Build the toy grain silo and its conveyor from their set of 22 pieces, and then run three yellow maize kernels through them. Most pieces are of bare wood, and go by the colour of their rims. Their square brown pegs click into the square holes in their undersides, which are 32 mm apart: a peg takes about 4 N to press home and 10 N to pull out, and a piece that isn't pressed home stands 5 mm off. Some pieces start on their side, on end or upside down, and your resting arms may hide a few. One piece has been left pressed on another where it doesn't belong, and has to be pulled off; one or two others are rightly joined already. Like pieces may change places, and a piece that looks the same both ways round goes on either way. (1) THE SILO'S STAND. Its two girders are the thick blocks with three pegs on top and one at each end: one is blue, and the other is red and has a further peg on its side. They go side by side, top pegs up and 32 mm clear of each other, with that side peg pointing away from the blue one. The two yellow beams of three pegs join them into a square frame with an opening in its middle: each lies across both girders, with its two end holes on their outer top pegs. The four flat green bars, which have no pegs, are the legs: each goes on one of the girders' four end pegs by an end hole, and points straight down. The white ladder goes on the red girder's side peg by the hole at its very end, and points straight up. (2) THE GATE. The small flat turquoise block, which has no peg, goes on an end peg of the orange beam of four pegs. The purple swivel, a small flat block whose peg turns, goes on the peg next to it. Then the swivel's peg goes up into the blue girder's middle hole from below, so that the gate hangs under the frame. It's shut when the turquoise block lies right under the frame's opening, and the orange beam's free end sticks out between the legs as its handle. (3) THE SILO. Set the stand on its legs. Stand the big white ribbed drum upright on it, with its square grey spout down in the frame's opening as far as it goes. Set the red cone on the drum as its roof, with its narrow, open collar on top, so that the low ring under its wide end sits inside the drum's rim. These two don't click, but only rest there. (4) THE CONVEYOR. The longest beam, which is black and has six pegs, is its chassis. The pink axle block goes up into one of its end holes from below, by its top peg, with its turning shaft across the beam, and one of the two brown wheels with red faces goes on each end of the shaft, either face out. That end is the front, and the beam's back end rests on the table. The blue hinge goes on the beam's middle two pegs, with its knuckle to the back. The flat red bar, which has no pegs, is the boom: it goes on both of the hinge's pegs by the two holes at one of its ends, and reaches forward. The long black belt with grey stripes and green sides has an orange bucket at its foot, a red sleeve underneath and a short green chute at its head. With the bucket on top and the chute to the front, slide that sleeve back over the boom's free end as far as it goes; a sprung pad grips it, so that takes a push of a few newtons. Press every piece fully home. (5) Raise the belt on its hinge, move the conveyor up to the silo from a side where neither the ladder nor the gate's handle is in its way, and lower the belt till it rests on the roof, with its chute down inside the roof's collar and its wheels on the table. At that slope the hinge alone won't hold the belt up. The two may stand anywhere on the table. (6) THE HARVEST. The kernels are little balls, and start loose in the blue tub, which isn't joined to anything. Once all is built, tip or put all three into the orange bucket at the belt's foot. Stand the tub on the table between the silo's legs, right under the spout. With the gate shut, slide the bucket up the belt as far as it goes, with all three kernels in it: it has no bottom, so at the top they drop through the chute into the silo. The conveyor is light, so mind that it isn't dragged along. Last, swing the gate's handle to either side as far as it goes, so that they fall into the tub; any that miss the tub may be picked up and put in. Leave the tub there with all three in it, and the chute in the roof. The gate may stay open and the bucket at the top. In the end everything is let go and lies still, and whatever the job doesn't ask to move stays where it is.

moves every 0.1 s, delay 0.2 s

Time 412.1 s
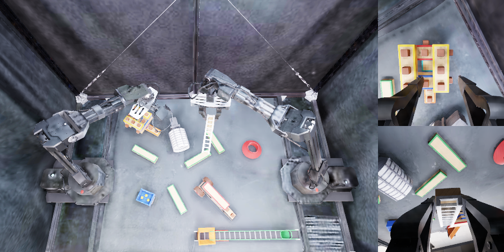C566 R519719352506597476597489480030 L441737375476596513550501587056

L491517500
L491515500
L490515500
L491514500
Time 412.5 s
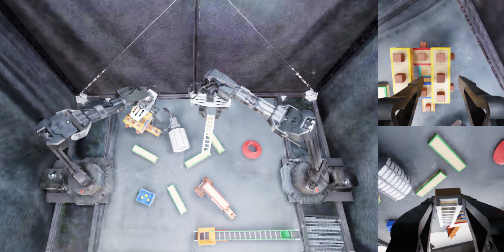C566 R519719352506597476597489480030 L439742375476596513550501587056

L491513499
L492510498
L494505500
L496502502500499500500
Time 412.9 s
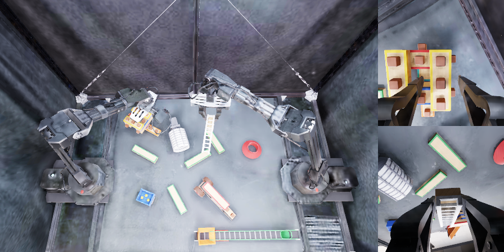C566 R519719352506597476597489480030 L439746376476596513550501587056

L497501501
L497501501
L496501501
L496501501
L496500501
L496500500
L498500499
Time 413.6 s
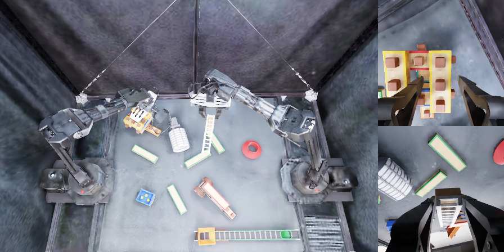C566 R519719352506597476597489480030 L438746376476596513549501587056

L498500499
hold
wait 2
L500499500500500500460
L500499500500500500460
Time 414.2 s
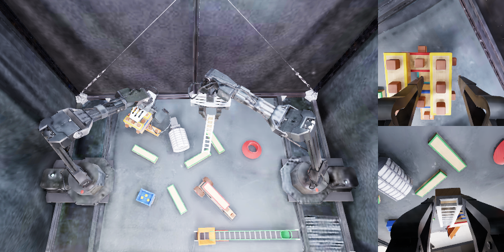C566 R519719352506597476597489480030 L438747376476596512549501587056

L500499500500500500460
L500500500500500500470
L500499500500500500470
L501499500500500500470
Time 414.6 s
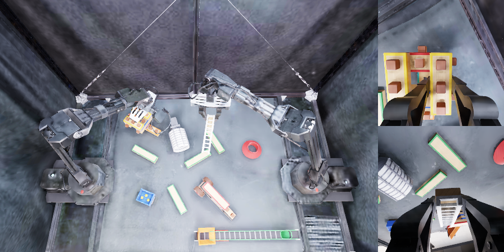C566 R519719352506597476597489480030 L438747376476596512549501587031

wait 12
L499485498501501499490
L499470496
L499464495
L497464490502504500490
L495464484503505500490
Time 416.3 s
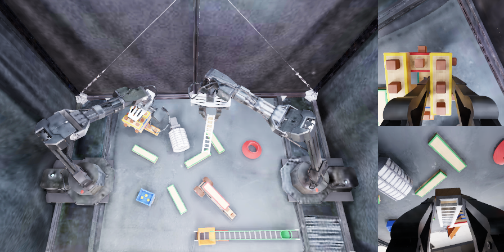C566 R519719352506597476597489480030 L437741376476596512548501588031

L494462479504507500490
L491465476503507501490
L489467476503507502490
L489468476502506502490
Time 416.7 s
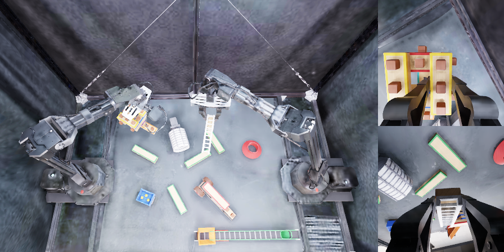C566 R519719352506597476597489480030 L436729372478596517551497586031

R512499491497501500490 L490468476503507502490
R524497482494501501490 L491469475503507502490
R533493478493502501490 L491471475503507502490
R524492485495501502490 L494483483502506502490
